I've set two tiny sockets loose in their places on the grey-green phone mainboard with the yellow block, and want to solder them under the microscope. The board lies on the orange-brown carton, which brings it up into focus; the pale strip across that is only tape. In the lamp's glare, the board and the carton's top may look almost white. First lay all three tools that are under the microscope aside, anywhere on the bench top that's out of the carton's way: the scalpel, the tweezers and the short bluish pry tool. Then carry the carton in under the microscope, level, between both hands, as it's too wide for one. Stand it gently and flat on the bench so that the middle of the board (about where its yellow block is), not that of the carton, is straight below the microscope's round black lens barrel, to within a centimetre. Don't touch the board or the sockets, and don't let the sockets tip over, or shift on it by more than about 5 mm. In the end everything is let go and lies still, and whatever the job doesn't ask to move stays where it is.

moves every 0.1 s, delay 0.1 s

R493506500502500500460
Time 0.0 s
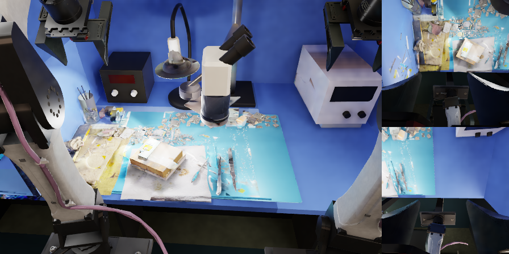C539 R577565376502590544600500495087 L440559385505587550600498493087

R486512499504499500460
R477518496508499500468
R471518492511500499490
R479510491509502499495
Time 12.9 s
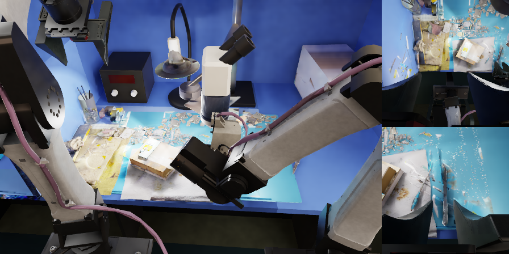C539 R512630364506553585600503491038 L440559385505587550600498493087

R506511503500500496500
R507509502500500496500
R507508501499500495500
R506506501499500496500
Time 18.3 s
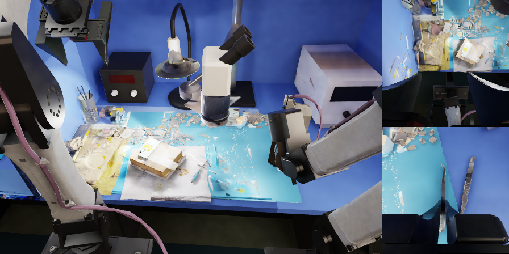C539 R557632382525551582596499471008 L440560385505587550600498493087

R498503500499497501500
R497501501500497501500
R497500501500497501500
R497500501500497501500
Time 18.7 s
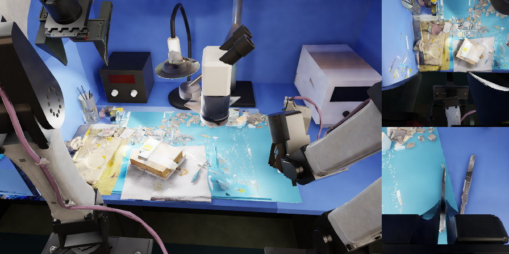C539 R558633381525552582596498471008 L440560385505587550600498493087

R497500501500497501500
R497500501
R498500501
hold
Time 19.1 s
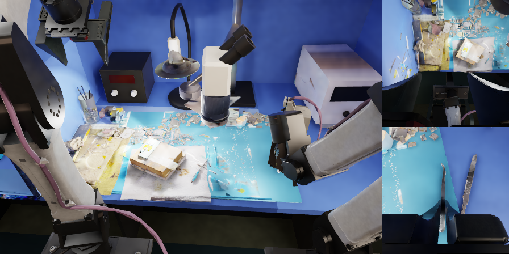C539 R557633381524552582596499473008 L440560385505587550600498493087

hold
hold
hold
R500500500500500500531
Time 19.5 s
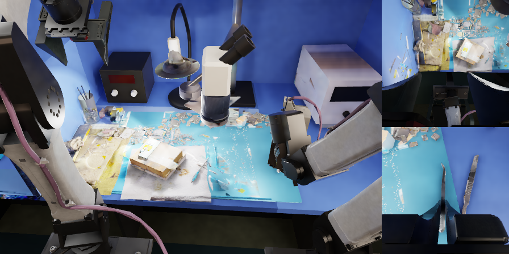C539 R557633382522552582597499474008 L440560385505587550600498493087

R500500500500500500531
R500500500500500500520
hold
hold
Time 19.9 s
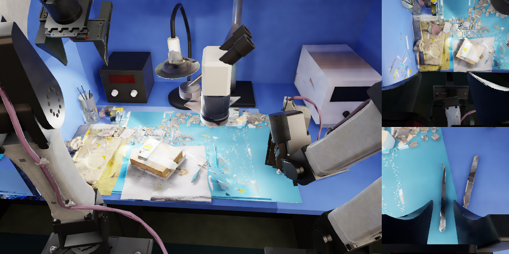C539 R557633382522552582597499474038 L440560385505587550600498493087

hold
R500491499
R500481498
R491469498502501500500
R481459502505502501500
R469463501508504502500
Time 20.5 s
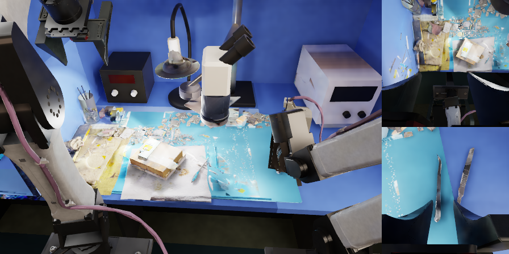C539 R557632377523558578597494476038 L440560385505587550600498493087

R464470498509508503500
R469479496508510503500
R470483495509511504500
R468486492509511504500
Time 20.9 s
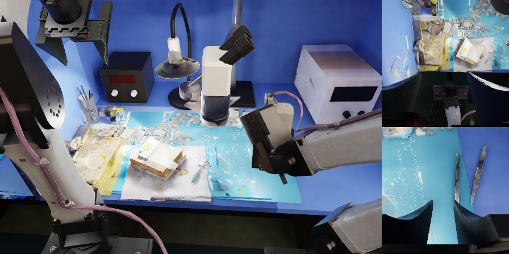C539 R545628373523557579597492477038 L440560385505587550600498493087

R472487494509510505500
R469485495511510507500
R465485493511509507500
R470486497510507507500
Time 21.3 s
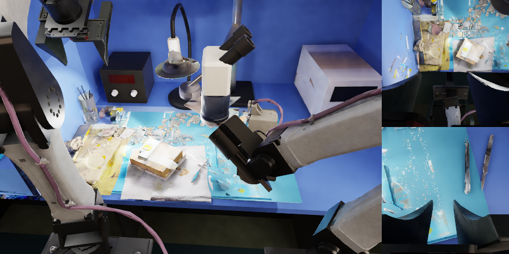C539 R538628368527556578596491473038 L440560385505587550600498493087

R467485498511508509500
R463485495509507508500
R465486497509506508500
R461484500509507511500
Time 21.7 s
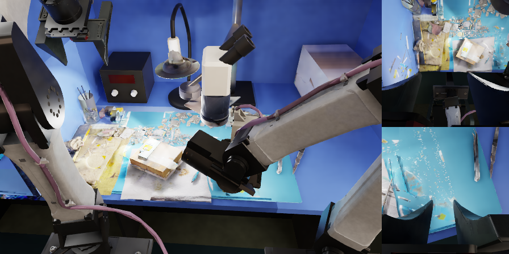C539 R527628363530555578595490471038 L440560385505587550600498493087

R458483499507507510500
R454484499506506510500
R451486502505507510500
R450488504504508509500
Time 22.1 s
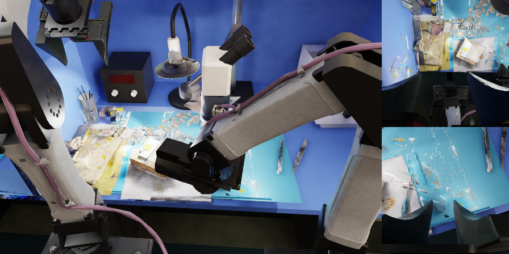C539 R517626361532555577594492466038 L440560385505587550600498493087

R452491504503508509500
R458497505502507509500
R464502506501507508500
R470503506501505506500
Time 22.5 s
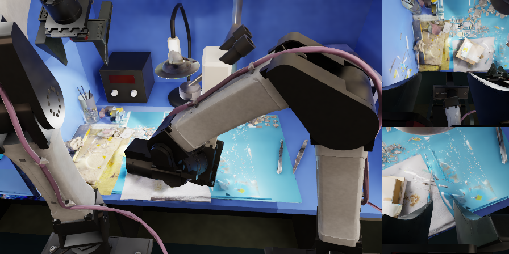C539 R504625363536557574591495459038 L440560385505587550600498493087

R480506505501504505500
R488506505502502504500
R492506504502501503500
R494506505
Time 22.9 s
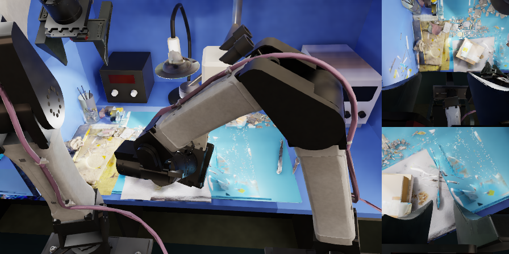C539 R500628364536559572590498456038 L440560385505587550600498493087

R498507504
R501508504
R503509504
R504508503
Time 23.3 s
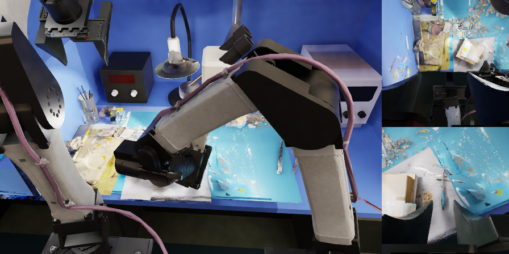C539 R498630365535559573590502456038 L440560385505587550600498493087

R504505502501500497500
R503503501501499497500
R502502501501499497500
R503502501501500497500
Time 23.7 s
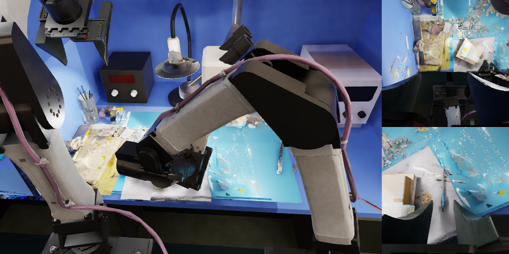C539 R498631366535559572589502455038 L440560385505587550600498493087

R503501501501500497500
R501500501
R501499502
R500498502
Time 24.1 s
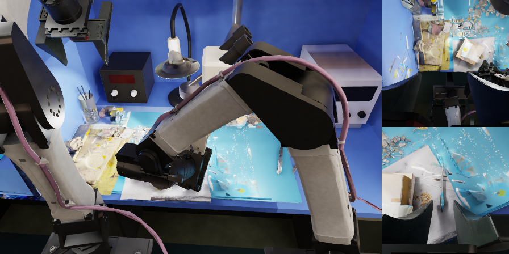C539 R498632365536559572590500456038 L440560385505587550600498493087

R500498501
R500498501
R499498501
R499499500
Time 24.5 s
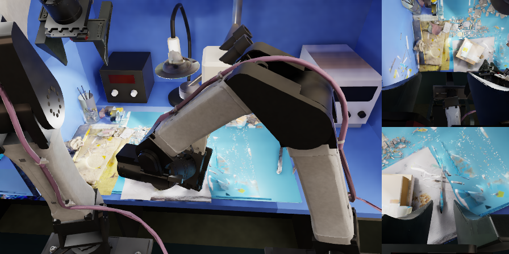C539 R499632366536558573590500456038 L440560385505587550600498493087

R498499500
hold
R498499500
R498506500500500501494 L500500500500500500494
R498513500500500501494 L500500500500500500494
R499514500500500500488 L500500500500500500488
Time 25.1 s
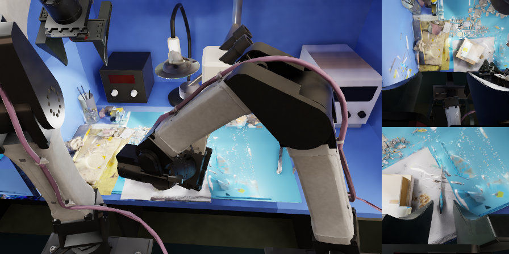C539 R499632366537558573590499456036 L440560385505587550600498493085

R502511499499500499488 L500500500500500500488
R503508498499500499488 L500500500500500500488
R503508497498500500488 L500500500500500500488
R503494496498500500489 L502505501501502500488
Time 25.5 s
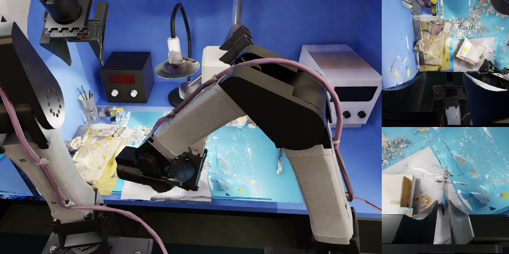C539 R498634367536557574590500456017 L440560385505587550600498493067

R503479494497500500492 L503511502503504499488
R507473492499499501494 L507519503505507498488
R503468493502498506495 L510522501507510498488
R515474492504496506495 L512523500508511497488
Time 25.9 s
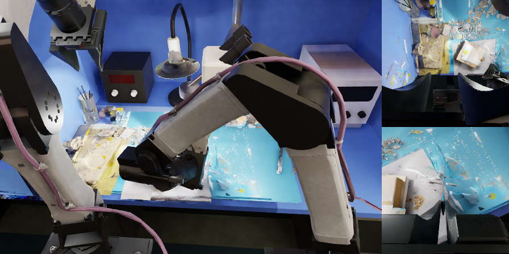C539 R501630365539556573590496456008 L440565387507585552600497491048

R531485488505494502495 L513524500508512496488
R533493489504494499504 L512519500506511496488
R534494496503494499500 L511520500506511496489
R537494503503494499500 L511521502508512496493
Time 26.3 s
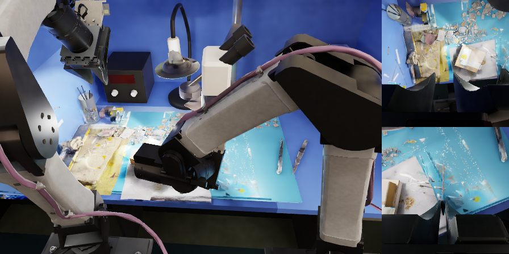C539 R509627362534555577591501459008 L443574388515581557598495481031

R539494504502494497500 L511521501507511496500
R542494509500495495500 L514526501508513495500
R542496513499495495500 L515531503509514494500
R532497509498495494500 L513523499506512495500
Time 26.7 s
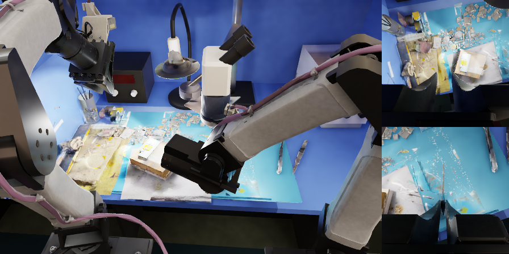C539 R520625365529552580592508462008 L446583390523575562596494472027

R532499508495493493500 L514524499506513494500
R532502510494493494500 L515526502510514493500
R540503512492492494500 L516534500510516492500
R538505510491490493500 L518534497509516491500
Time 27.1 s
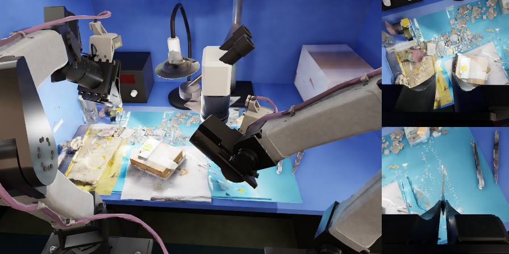C539 R531624371529551581592508462008 L448593391534569564592491461027

R527507504491489493500 L515522497507514493500
R520511499491487494500 L515517497506513493500
R516513499493488496500 L513515500507512494500
R515513498494489497500 L512518499505511494500
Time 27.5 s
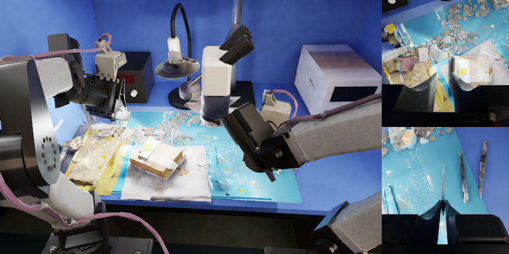C539 R542625374528554579594502465008 L451602392545561565586489451027

R511512498494490498500 L510518497503510494500
R505508497496491499500 L508511498502507495500
R499508497497493500500 L507508498502506496500
R497509497498494500500 L506506499503506496500
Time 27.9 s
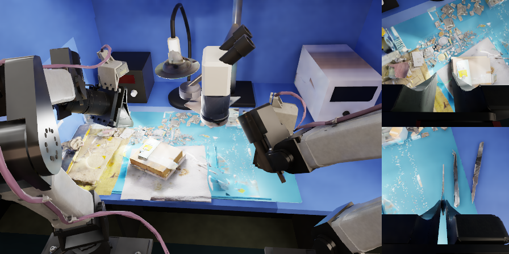C539 R546628374526557578595498470008 L453607392552558563582487445027

R498511498499495501500 L506508498502506497500
R499514497498496500500 L506509498502505497500
R500515496497496500500 L506508498502505497500
R500514496498497500500 L506508498502505496500
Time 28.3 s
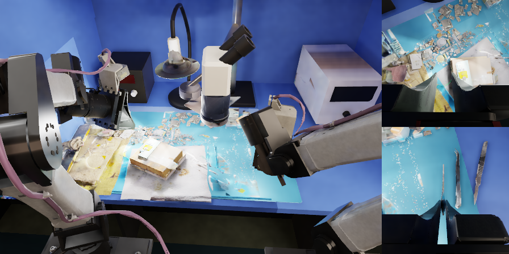C539 R546630374524557579596499472008 L454609392555555563580486442027

R500511496498497500500 L505506498501505497500
R500508496498497500500 L504504497501504498500
R499505497499497501500 L503502498501503498500
R498504497499497501500 L503501498501502498500
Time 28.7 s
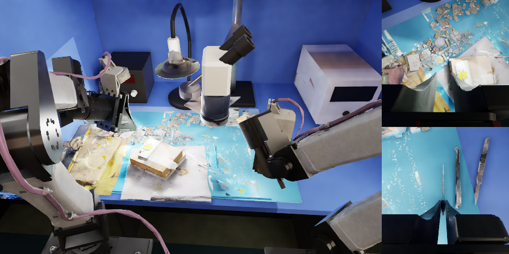C539 R546632374524557578596498472008 L454611392557554562579485440027

R499505496499497501500 L502501498
R499504497499497501500 L502501498
R499503497 L502501498
L502501499
